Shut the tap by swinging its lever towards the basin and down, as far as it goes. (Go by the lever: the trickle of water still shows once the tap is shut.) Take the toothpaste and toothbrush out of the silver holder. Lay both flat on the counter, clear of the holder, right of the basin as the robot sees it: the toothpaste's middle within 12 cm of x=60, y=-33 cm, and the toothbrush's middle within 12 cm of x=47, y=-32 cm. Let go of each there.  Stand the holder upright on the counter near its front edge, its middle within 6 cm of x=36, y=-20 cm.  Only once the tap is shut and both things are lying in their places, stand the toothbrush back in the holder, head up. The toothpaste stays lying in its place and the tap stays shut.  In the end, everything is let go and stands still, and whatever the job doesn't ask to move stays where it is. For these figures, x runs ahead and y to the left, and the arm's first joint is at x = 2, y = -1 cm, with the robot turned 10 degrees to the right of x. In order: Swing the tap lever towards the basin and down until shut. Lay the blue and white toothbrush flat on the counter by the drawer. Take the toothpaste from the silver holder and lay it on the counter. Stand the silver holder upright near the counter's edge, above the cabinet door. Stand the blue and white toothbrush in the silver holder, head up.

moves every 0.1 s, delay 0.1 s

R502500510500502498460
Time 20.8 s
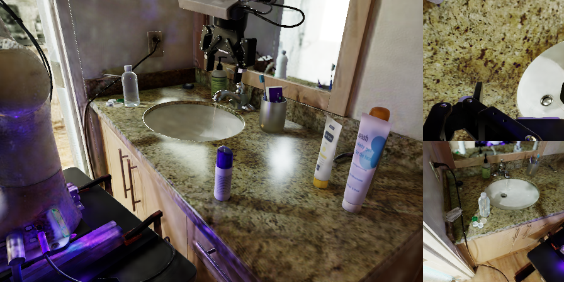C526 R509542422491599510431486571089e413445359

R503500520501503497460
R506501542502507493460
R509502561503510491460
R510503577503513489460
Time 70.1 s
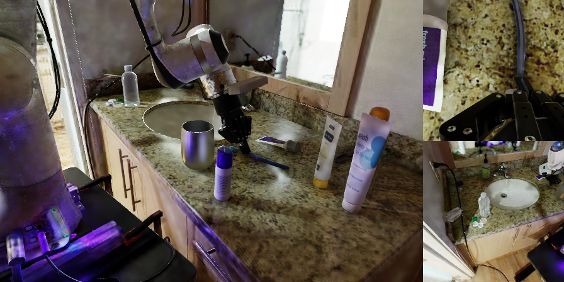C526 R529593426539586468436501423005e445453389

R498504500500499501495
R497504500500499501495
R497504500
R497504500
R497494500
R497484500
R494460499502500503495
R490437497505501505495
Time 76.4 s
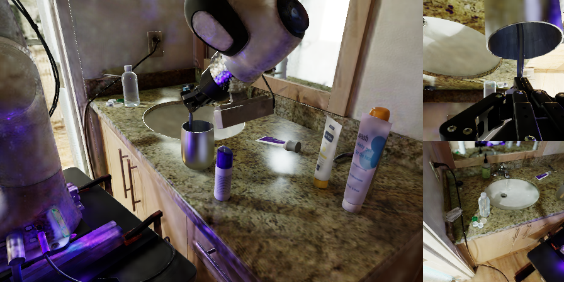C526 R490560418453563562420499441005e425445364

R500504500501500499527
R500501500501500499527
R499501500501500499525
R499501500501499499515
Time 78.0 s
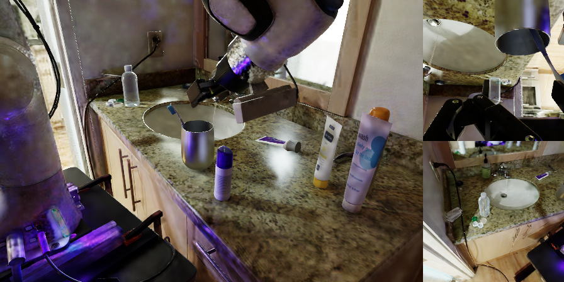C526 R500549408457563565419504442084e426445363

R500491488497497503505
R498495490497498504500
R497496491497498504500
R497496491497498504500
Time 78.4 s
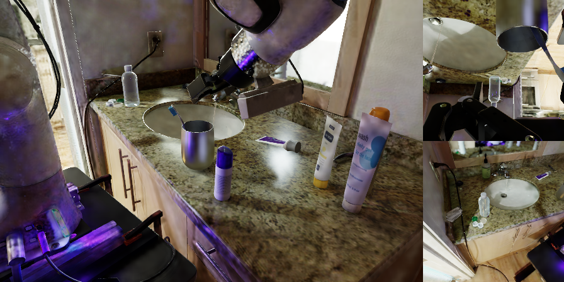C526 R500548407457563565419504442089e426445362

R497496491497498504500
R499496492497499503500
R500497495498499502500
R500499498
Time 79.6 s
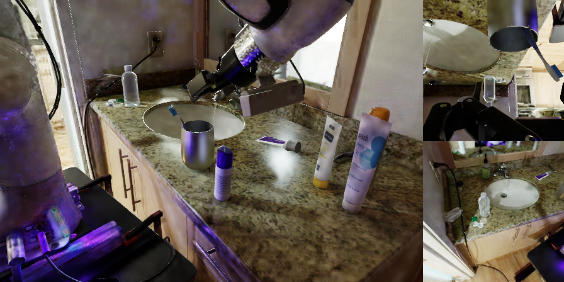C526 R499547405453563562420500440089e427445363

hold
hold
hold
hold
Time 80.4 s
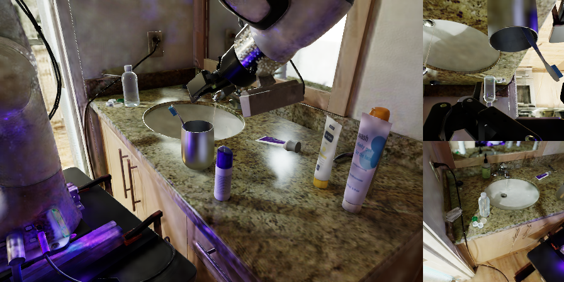C526 R499547405453563562420500440089e427445363

done
